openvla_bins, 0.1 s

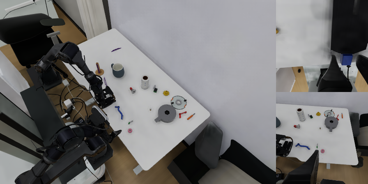R -119 145 787, 57 -7 82, 68 59 -43, 100. L -255 85 1232, -3 58 82, 55 69 -47, 40. Camera 1095, 0 -55 -84

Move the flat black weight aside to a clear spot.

128 128 128 128 128 128 255 128 128 128 128 128 128 0
